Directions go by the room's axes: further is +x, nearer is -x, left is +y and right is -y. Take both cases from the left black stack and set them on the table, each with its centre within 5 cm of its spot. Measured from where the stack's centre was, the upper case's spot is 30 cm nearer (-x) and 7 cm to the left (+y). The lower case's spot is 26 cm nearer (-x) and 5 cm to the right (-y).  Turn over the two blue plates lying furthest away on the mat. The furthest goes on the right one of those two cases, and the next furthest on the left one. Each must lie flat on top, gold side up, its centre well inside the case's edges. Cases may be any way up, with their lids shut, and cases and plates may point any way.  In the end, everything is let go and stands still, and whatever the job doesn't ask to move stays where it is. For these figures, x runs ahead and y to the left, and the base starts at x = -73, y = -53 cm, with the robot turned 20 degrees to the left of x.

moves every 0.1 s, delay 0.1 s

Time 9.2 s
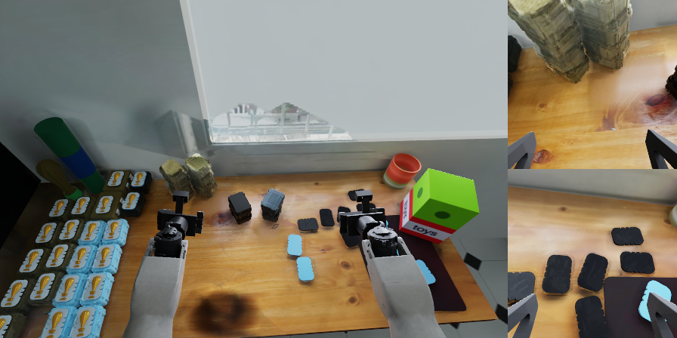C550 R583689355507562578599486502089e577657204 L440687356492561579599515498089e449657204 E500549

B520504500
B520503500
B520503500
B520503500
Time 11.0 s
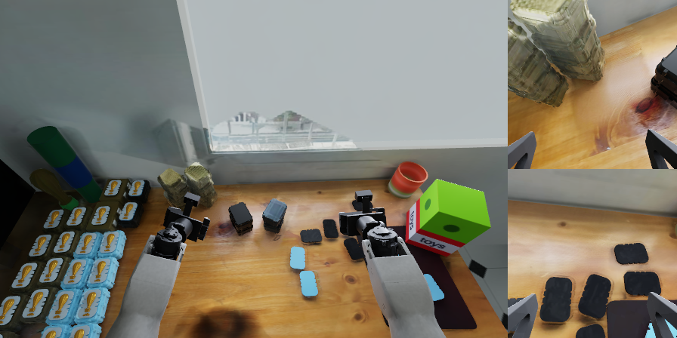C550 R581685358507562579599486502089e575654206 L446685356509565576593522471089e431650207 E500549

L509500502498519509500
L508500502498518509500
L506499503498518509500
L507499504498518508500
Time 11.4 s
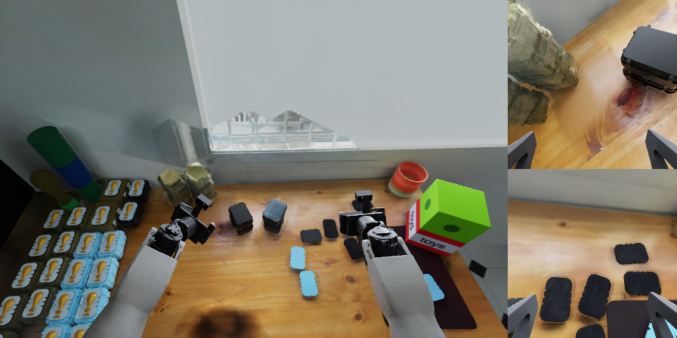C550 R581685358507562579599486502089e575654206 L453687355522569569579528446089e417645212 E500549

L507499505498519508500
L506498506498518508500
L506498506499518508500
L506498507499518508500
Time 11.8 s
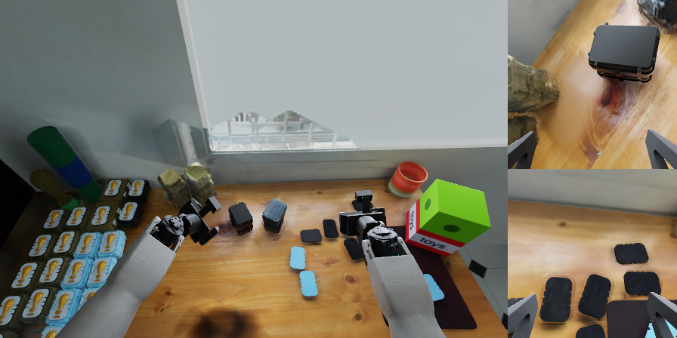C550 R581685358507562579599486502089e575654206 L459688354533575558559532425089e406639221 E500549

L507499506498519508500
L507498508498519508500
L506497510499518508500
L506497511499518508500
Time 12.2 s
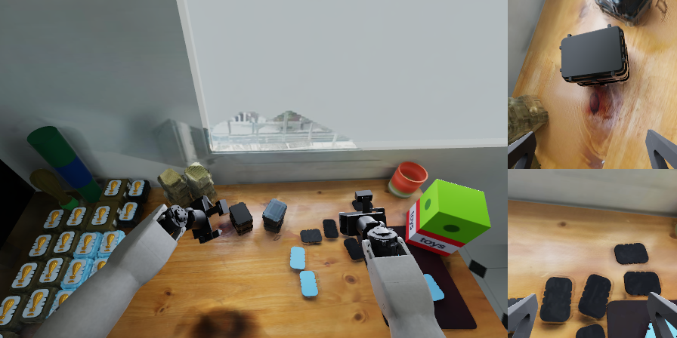C550 R581685358507562579599486502089e575654206 L465689354540580544532532411089e401634231 E500549

L507498510499518508500
L507499510499518507500
L508498511499518507500
L508499511498518508500
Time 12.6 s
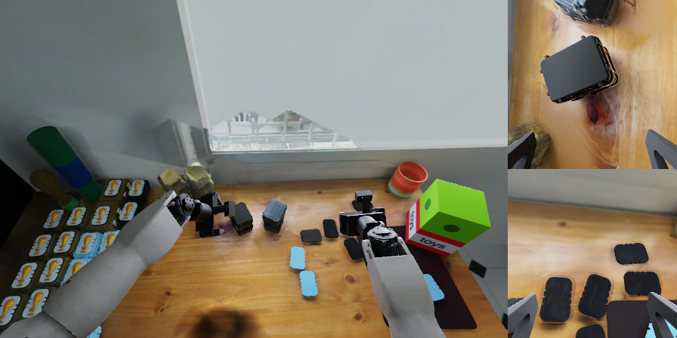C550 R581685358507562579599486502089e575654206 L469690355542585530504531405089e400630242 E500549

L508498512498518507500
L511497514499519506500
L511498514499519507500
L510500513498519507500
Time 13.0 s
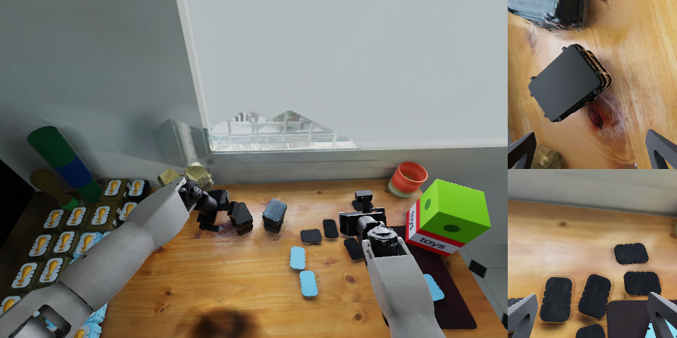C550 R581685358507562579599486502089e575654206 L472692358540590515476526407089e403626253 E500549

L511499514498518506500
L510499515498518507500
L510499514498519507500
L511499515498519507500
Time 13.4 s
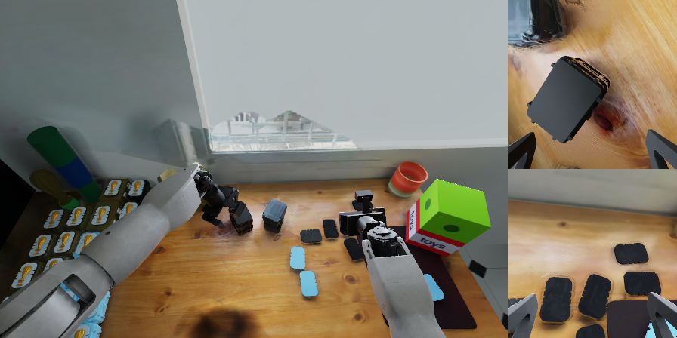C550 R581685358507562579599486502089e575654206 L476693361533594501449518416089e410623265 E500549

L511499515499518506500
L511500515499518506500
L507499510499511504500
L507499509499510504500
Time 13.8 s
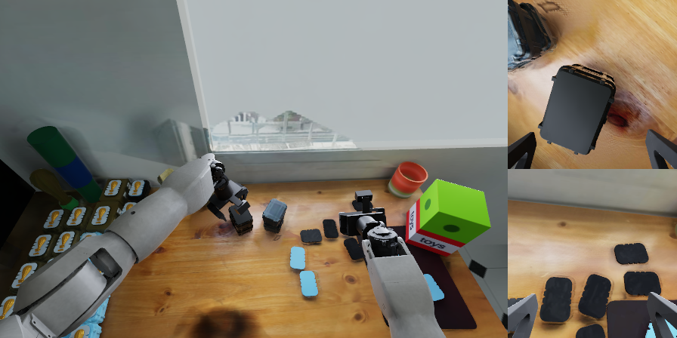C550 R581685358507562579599486502089e575654206 L480694365525596490429511431089e419620274 E500549

L507500507499512505500
L503502508499511506500
L505498507500506502500
L505498507499507502500
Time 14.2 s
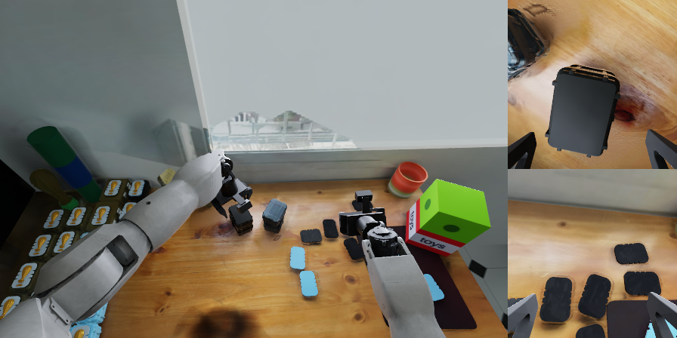C550 R581685358507562579599486502089e575654206 L481695366518597485420506441089e425618280 E500549

L503501506499509504500
L503501507499510505500
L506499507499510503500
L506498506500505502500
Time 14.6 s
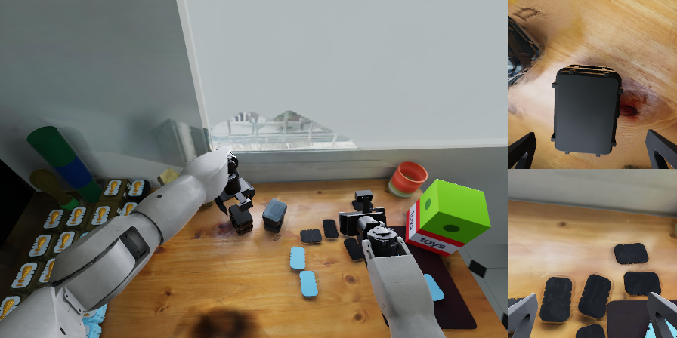C550 R581685358507562579599486502089e575654206 L482696368512598481413501451089e429617283 E500549

L502498504
hold
L496501500
L496501501
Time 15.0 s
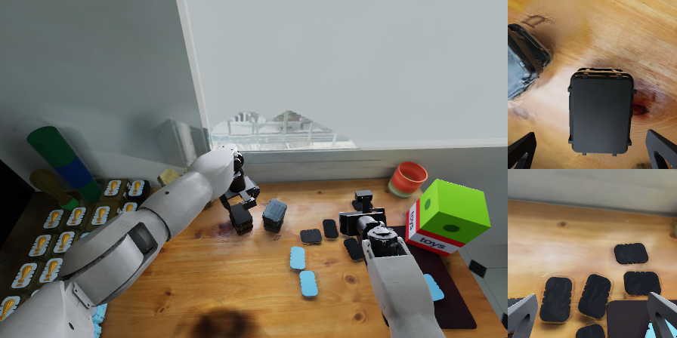C550 R581685358507562579599486502089e575654206 L485695369511598481411502454089e432616285 E500549

L496501501
hold
hold
L495513499500502500500
L492525498500504500500
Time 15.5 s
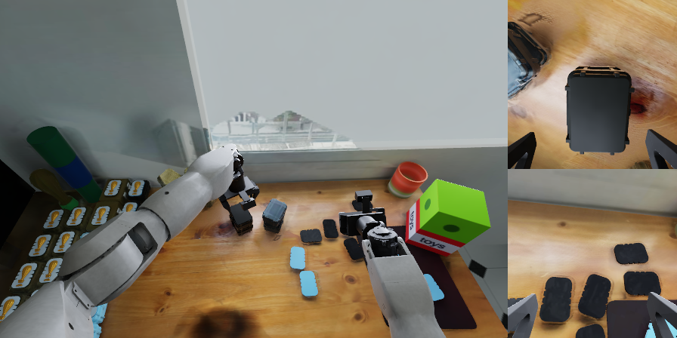C550 R581685358507562579599486502089e575654206 L484695369510598482411501455089e433616285 E500549

L495533495
L501532493
L509521493
L510515493
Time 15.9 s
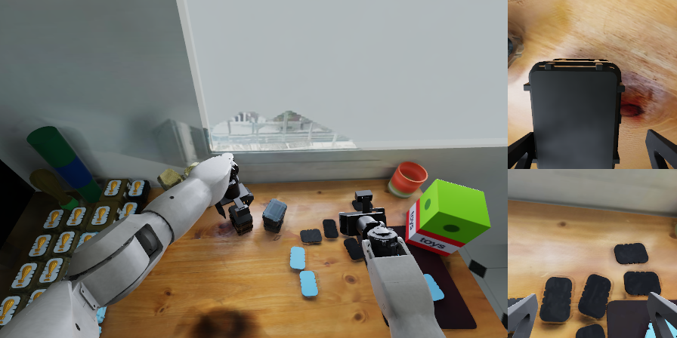C550 R581685358507562579599486502089e575654206 L480706369508598482410499456089e435617284 E500549

L507513496
L503510497500501499460e503498503
L502505498500501500460e500497503
L503500500499500499460
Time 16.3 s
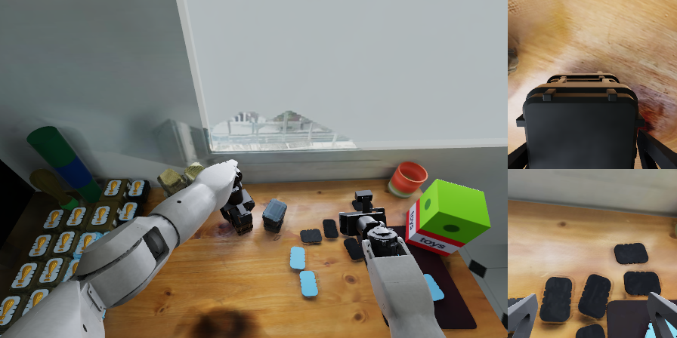C550 R581685358507562579599486502089e575654206 L482711366507598481409499458069e437618284 E500549

L504496503500499498460
L504497502500499498460
L505497501500499498460
L505483501
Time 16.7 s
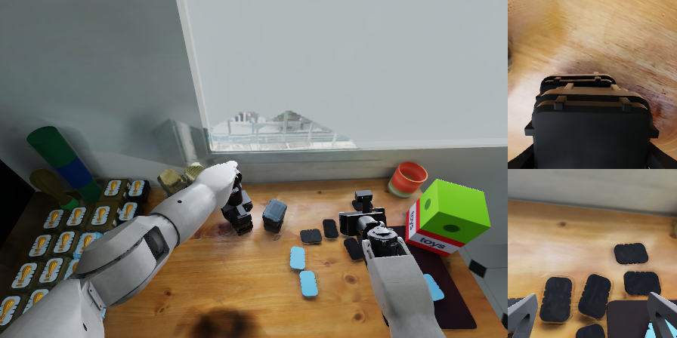C550 R581685358507562579599486502089e575654206 L481712366507598481410499457063e437618284 E500549

L503468501
L501476502
L495492502
L496502499
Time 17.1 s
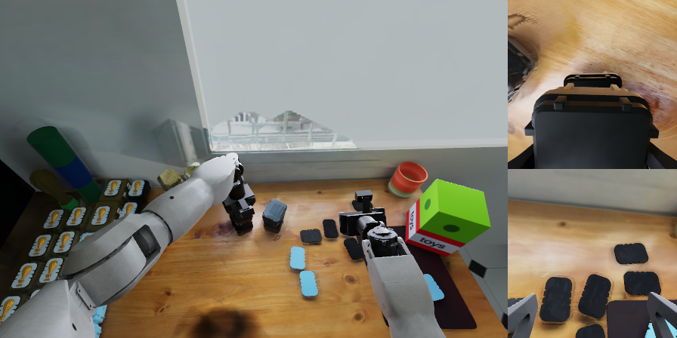C550 R581685358507562579599486502089e575654206 L484702367510598482409501458063e433617284 E500549

L499503498
L499503498
L499503498
L499503498
L500502499
hold
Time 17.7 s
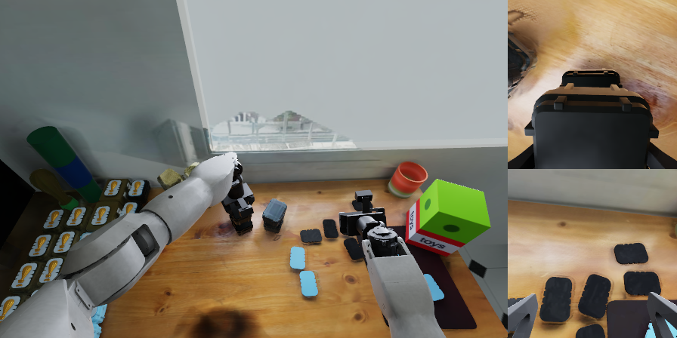C550 R581685358507562579599486502089e575654206 L483702367509598482409501458063e433617284 E500549

hold
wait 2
L493502488500493500490
L486504475500485500490
L478508465499482499490
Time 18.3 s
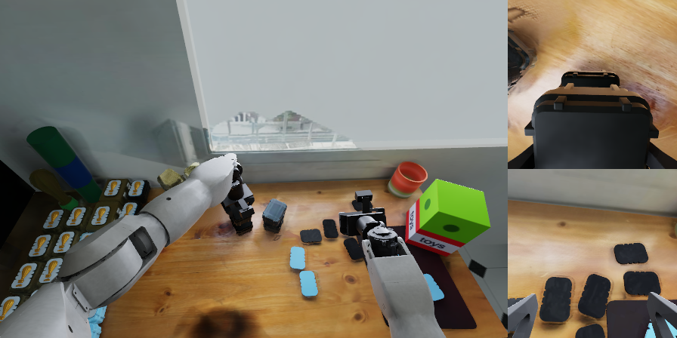C550 R581685358507562578599486502089e575654206 L483702365511598483413501451063e430618282 E500549

L472512463498482501490
L473510465498482501490
L478507466499482500490
L481505467500482499490
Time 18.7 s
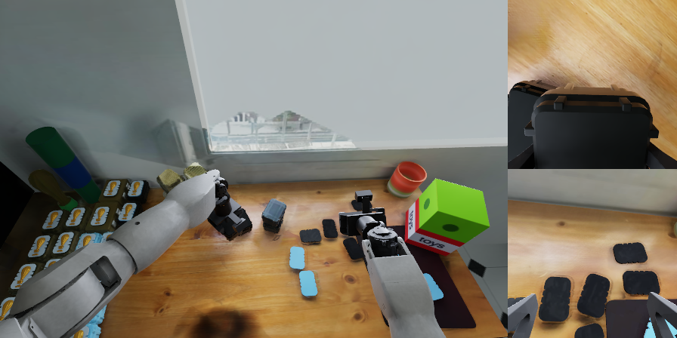C550 R581685358507562579599486502089e575654206 L473706352514598485429499429063e415622270 E500549

L481506467500482499490
L481507465499482499490
L479508466499482500490
L479507466499482500490
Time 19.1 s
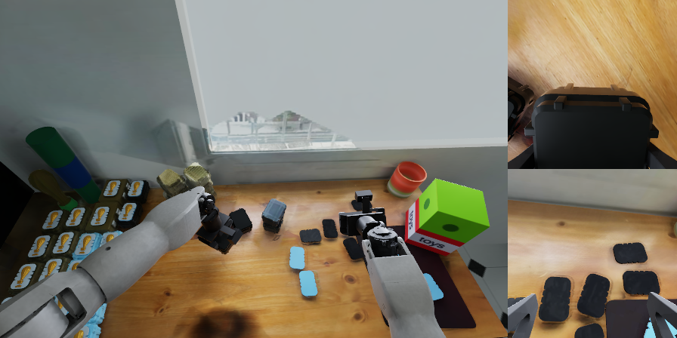C550 R581685358507562579599486502089e575654206 L467708340518598489450500413063e403624257 E500549

L480506466500482500490
L481506465500482500490
L480507464499482500490
L480508464499482499490
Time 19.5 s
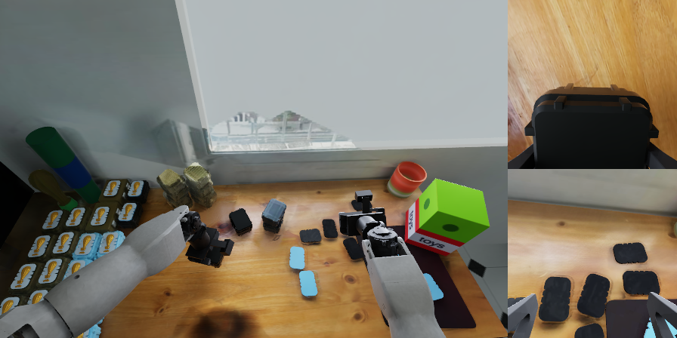C550 R581685358507562579599486502089e575654206 L459709329520598495475500403063e394624243 E500549

L480507465499483500490
L480507464499483500490
L482507465499482500490
L482507465499483500490
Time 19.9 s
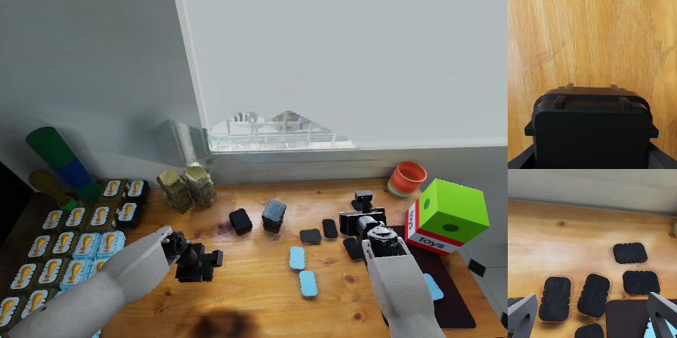C550 R581685358507562579599486502089e575654206 L452712317521598501502500400063e386623229 E500549

L484507467499485500490
L489505474499489499490
L494509482499493499490
L497512488499496500490
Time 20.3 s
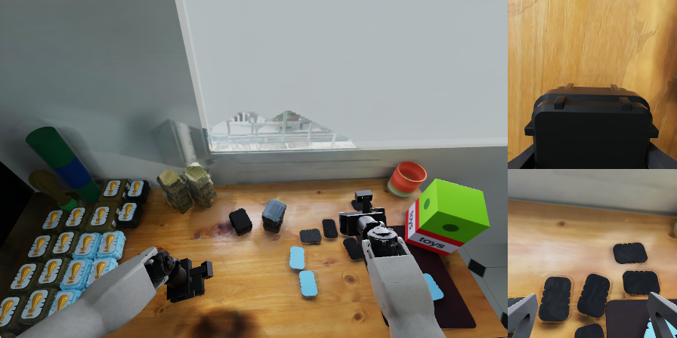C550 R581685358507562579599486502089e575654206 L446714306521598504521499402063e383622218 E500549

L497511494500496500490e506507489
L498509496500496499490e506507490
L499509495
L499510492500499500490
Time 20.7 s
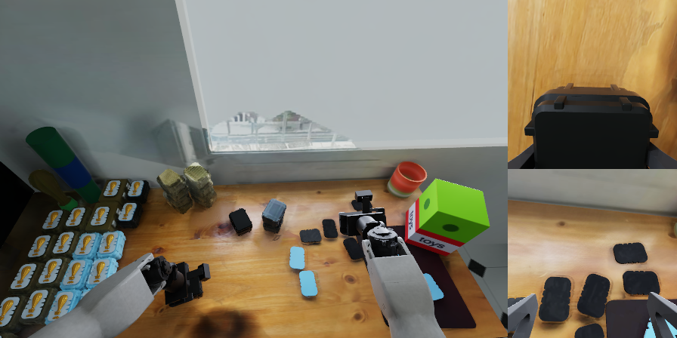C550 R581685358507562579599486502089e575654206 L444717305521598506527500404063e383623214 E500549

L499508495500498500490
L500507495500497500490
L500506498
L500503499
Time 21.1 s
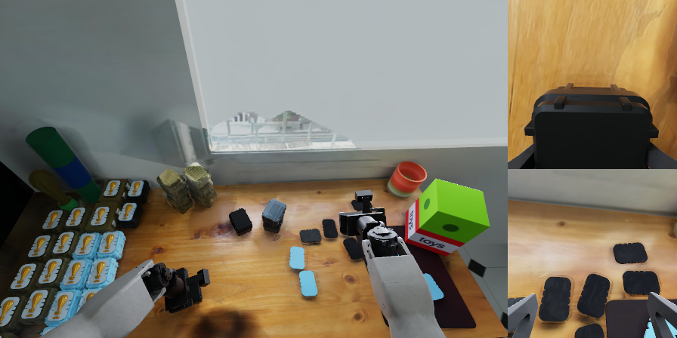C550 R581685358507562579599486502089e575654206 L443721302520598506529500404063e384624212 E500549

L501501499500499499514
L501500501500499499512
L501500501500500500511
L502500501
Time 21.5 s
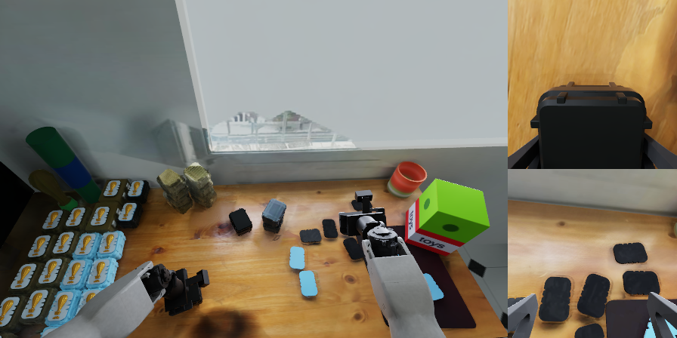C550 R581685358507562579599486502089e575654206 L443721302521598506530499405072e384624211 E500549

L501499501
hold
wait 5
L501485501500500500517
L501471502500501500517
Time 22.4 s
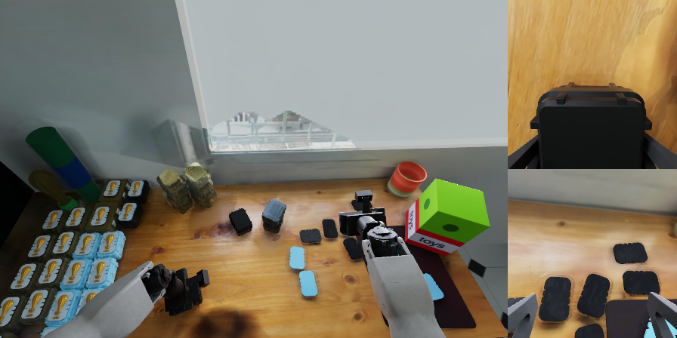C550 R581685358507562579599486502089e575654206 L443721302520598506530499405076e384624212 E500549

L502461503501502499510
L497474504
L504486512500507500500
L513492521499514500500
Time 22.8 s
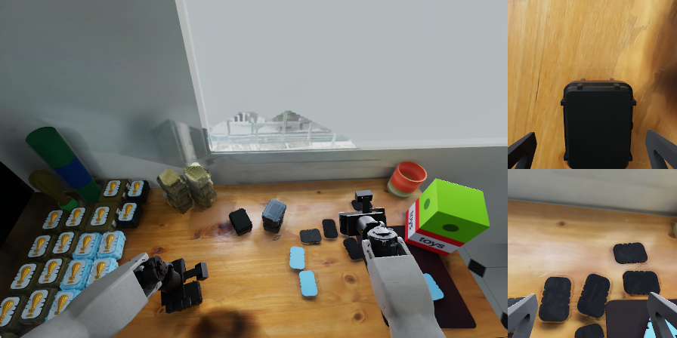C550 R581685358507562579599486502089e575654206 L444709303521598506528500404088e380620213 E500549

L519492535501518500500
L517491546503519500500
L516494546503519500500
L518496542502519500500
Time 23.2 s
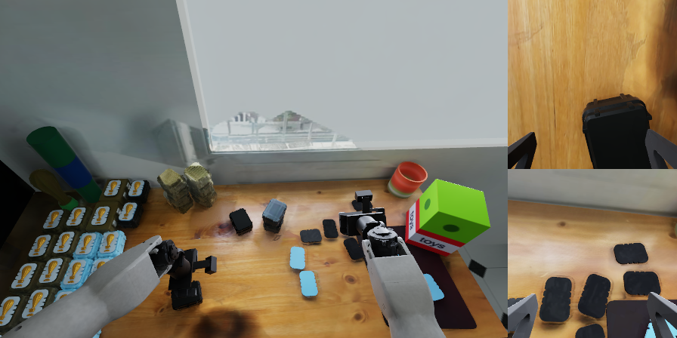C550 R581685358507562579599486502089e575654206 L450708312522598499505498400088e384621225 E500549

L520497539502519500500
L519496539502518500500
R505505498499502501484 L518496538502518500500
R510509496497505502484 L518497538502518500500
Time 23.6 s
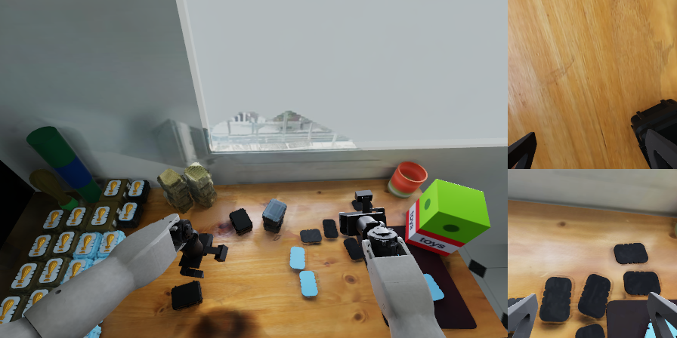C550 R581685358507562578599486502086e575654206 L457708325521598494478499402088e391624240 E500549

R519516492495508504492 L518497537501518500500
R520520490494510505500 L519497537501517500500
R522522488493511505500 L519497537502518500500
R522522489493511506500 L519497536502518500500
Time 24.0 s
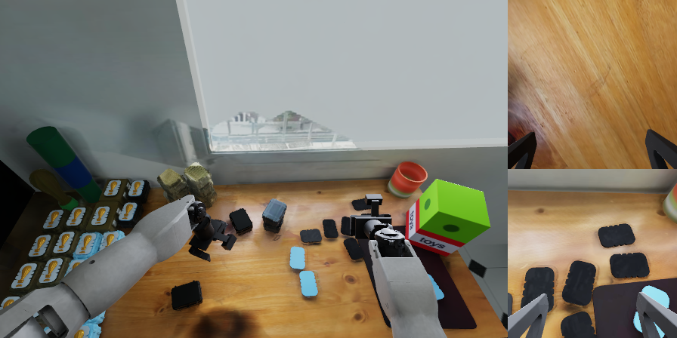C550 R590691354513567573599490491072e572654207 L464708337520597489454500411088e401625253 E500549

R521521490494511506500 L519497536501518501500
R521520491494511505500 L519497536501518501500
R520519492494511506500 L520496537501518500500
R520520492493511506500 L520496536501518500500
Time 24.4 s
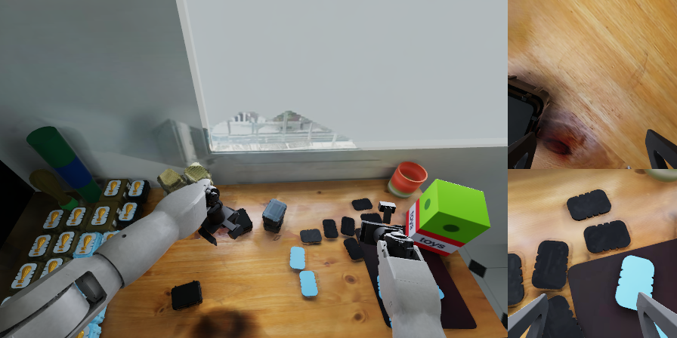C550 R601700349520575563597495476072e567654209 L471709350517598485433500426088e413624266 E500549

R511511497496507503500e502500506 L512497523501511501500
R508509498497505503500e506500505 L511497520501509501500
R511511496497505504500 L510499519501511500500
R522512492496508502500 L506502520500511501500
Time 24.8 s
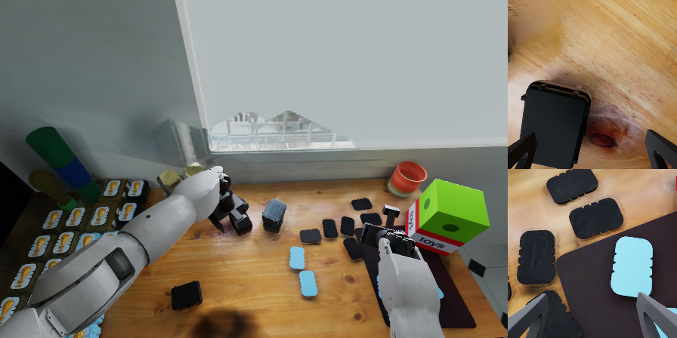C550 R604705347520580556594500466072e565654212 L476708359514598483421501439088e423621276 E500549

R510507497498504501500 L507498515501506500500
R502505501499502502500e508500503 L509496514502506500500
R502506500498503503500e509500502 L507498511501507500500
R509506497498503501500 L503500510500506501500
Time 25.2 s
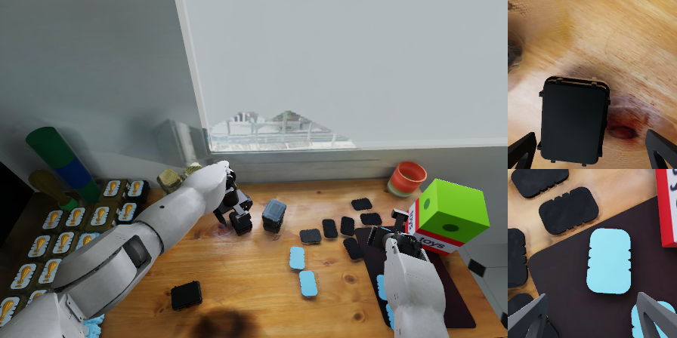C550 R609709345522583551592501460072e565654214 L479708364513598482415501447088e430620281 E500549

R514502498499503500500 L503499511501504501500
R510503499499503500500 L505499510501504501500
R506504500498503501500 L505499509500505500500
R504504500498503502500e510500502 L504499508500505500500
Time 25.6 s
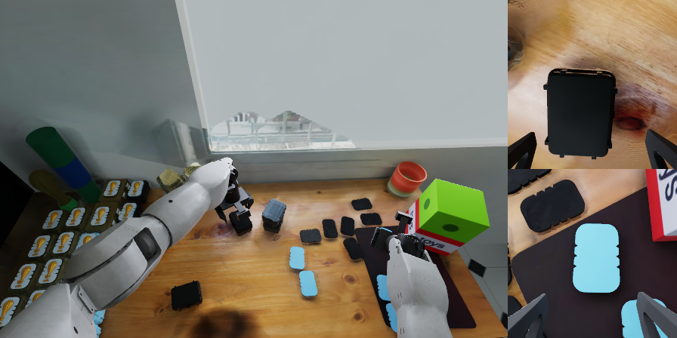C550 R613711343524584548590500456072e567654214 L480708367511598481412501452088e434618284 E500549

R504502500e514500500 L504499508501504501500
R505502500 L502499506
R509500498 L501499503
R504500500
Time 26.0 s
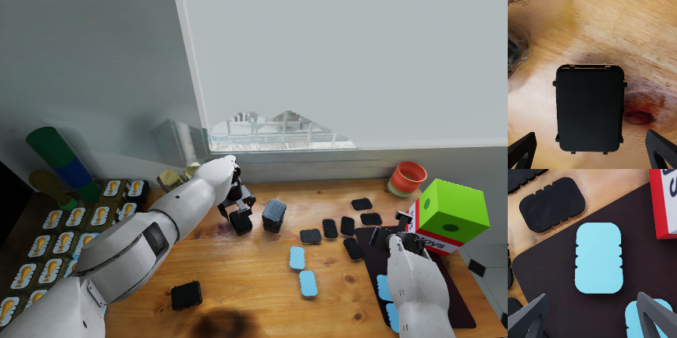C550 R613711344522585547589502454072e569654215 L482708369510598481410501455088e438617286 E500549

L498500501
L498500501
L498500501
L498500501
hold
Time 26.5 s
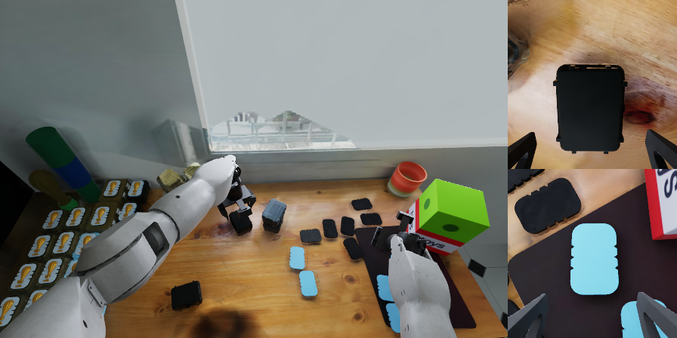C550 R614712344523585547589501454072e570654215 L482708369510598481410500456088e438617286 E500549

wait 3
R503513506 L502512498
R507526512 L503524495
R509529513 L505530491499501500500
R509521515 L509530490
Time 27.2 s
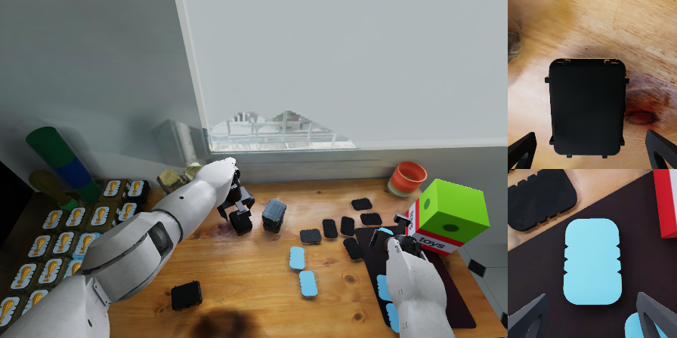C550 R615720345523586546589501454072e571654218 L481712370509598483410501456088e440617286 E500549

R506510512e514498511 L508525491
R502504508e512499505 L505519492
R503500503500500500460 L503510495499501500460
R503501500500500500460 L501504497499501500460
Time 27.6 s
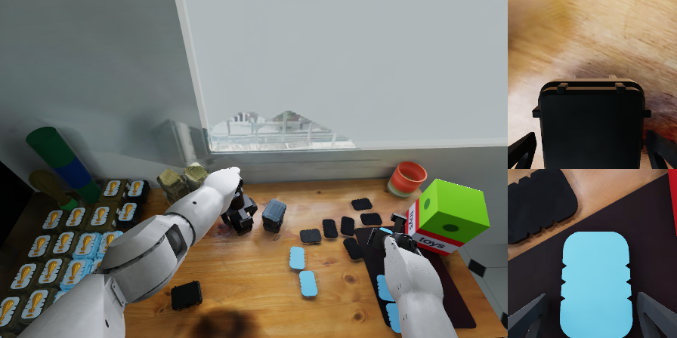C550 R616724349523585547589501455065e575653222 L483721368510598482410501457082e447619286 E500549

R501500500500500500460 L501502498500500500460
R501500500500500500460 L501502498500500500460
R500500500500500500460 L500502498500500500460
R500500501500500500460 L501501498500500500460
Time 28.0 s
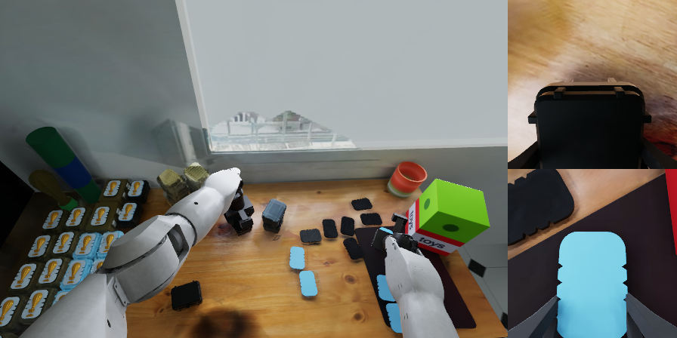C550 R617724349523585546589501454050e576653221 L483721368509598481409500458062e447619286 E500549

R497479495 L501486499
R494458490 L501471498
R495465495 L500477501
R495490497 L495491503e488494503
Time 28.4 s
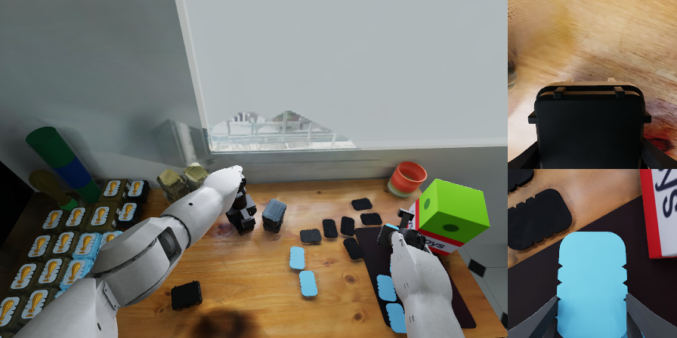C550 R619712348525585547589499454050e576653219 L484716366508598481409500460062e443619285 E500549

R492507495 L496500501e496495504
R494506496 L502499501
R496503498 L504496503
R497501499 L504496503
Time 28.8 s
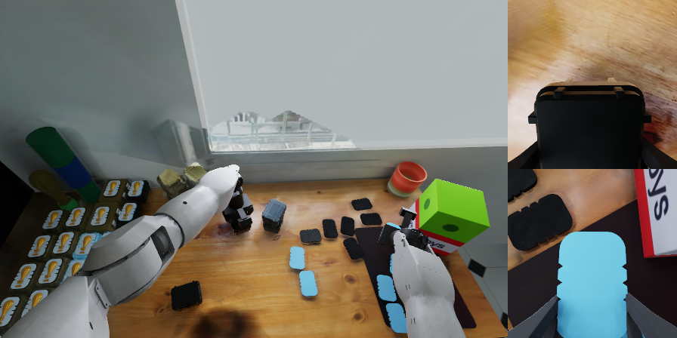C550 R618712347525585547589500454050e575653218 L482716366507598481409499459062e440618285 E500549

R497501499 L502498501
R498501499
hold
hold
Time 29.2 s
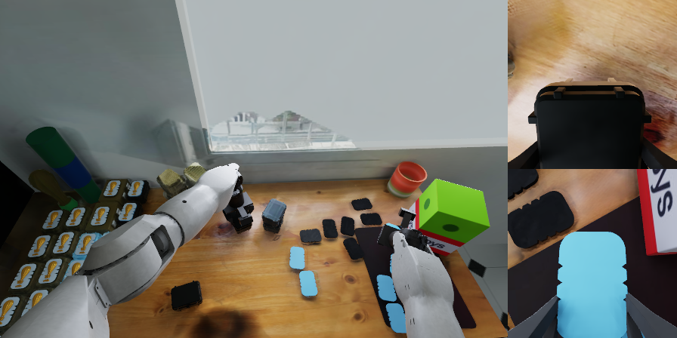C550 R618712347524585547589500454050e575653217 L483715367509598481409500458062e439618285 E500549

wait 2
R487495496505497506490 L499500489500492500490
R474489492510494512490 L497500477500485500490
R470488486511493514490 L494503467499483499490
R472490482510493513490 L485510461498483501490
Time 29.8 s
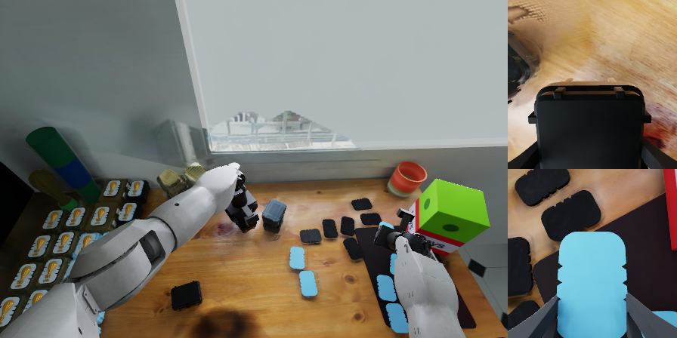C550 R609709346511582556590515460050e575654212 L486711364513598485416503446062e433620282 E500549

R472488485511493513490e516498464 L486510461498482501490
R472486486511494513490e519496466 L491506463498483500490
R475487486511493512490 L494504466499483500490
R479486486511494512490 L495504467499483500490
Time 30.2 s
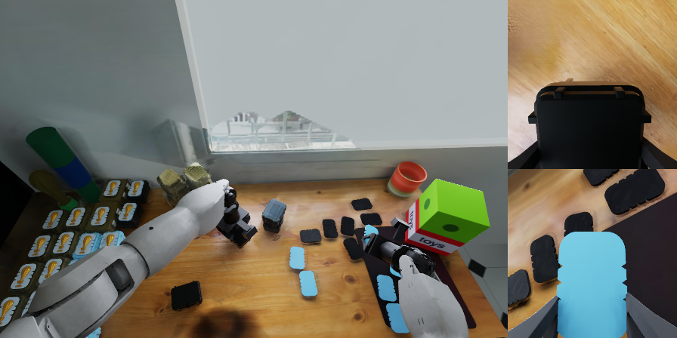C550 R594704341487572568587541473050e578653198 L481714350515598486433500426062e420625270 E500549

R474487486511493513490 L495504466499483500490
R472487486511493513490 L495506464499483500490
R472488486511493513490e512494478 L492506463499483500490
R472487487511493513490e512494480 L492506464499483500490
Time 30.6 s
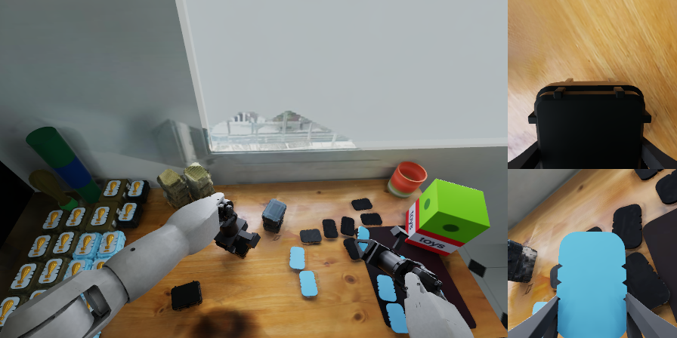C550 R582698336467555577579561490050e580652189 L481713339519598491454501411062e412628259 E500549

R474487487511493513490 L493505465499483500490
R475487488511494513490 L495504465499483500490
R473488487511494513490 L495504464499483499490
R470489486511493513490 L495505464499483499490
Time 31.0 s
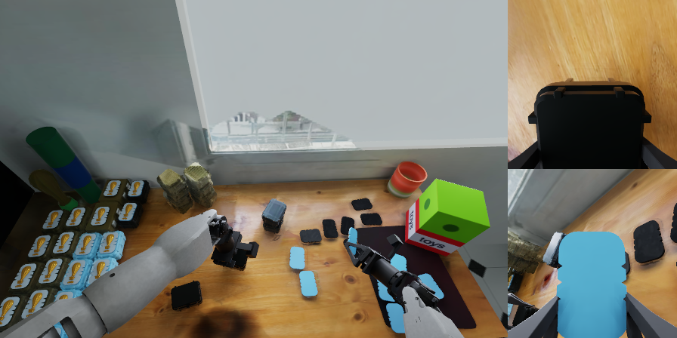C550 R570691331450533580565576509050e582650183 L479713328521598496478501403062e405630247 E500549

R471489487511493514490 L494505463498482500490
R472489488510493514490 L494505462498483501490
R472488488510494513490 L496505463499483500490
R472488488511494513490 L496504464499483500490
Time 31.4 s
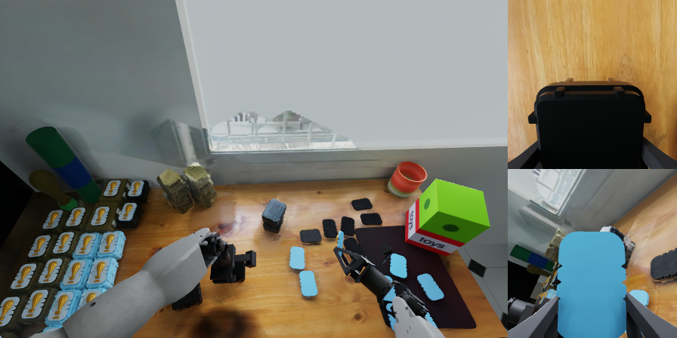C550 R558685326437509577546584528050e581649180 L477713317521598501504500400062e400632235 E500549

R483494493506496508490 L497505474498490500490
R485497495505497507490 L498507475498492500490e503508471
R485491494507497509490 L498504481500490500490e506510468
R484492494507496509490 L497504480501489500490
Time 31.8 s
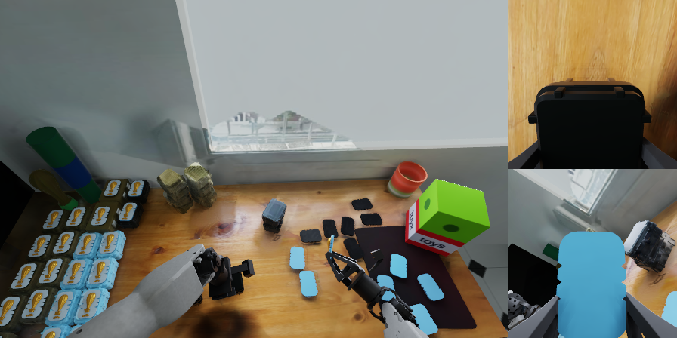C550 R550682321432492573532586539050e579649180 L475714309521598504521499402062e399634224 E500549

R488496498504498505490 L503509477499495500490
R492495500504499503490 L503512484
R493493500504499504490 L501511495
R492494499504498504490 L499509502501499500490e510507491
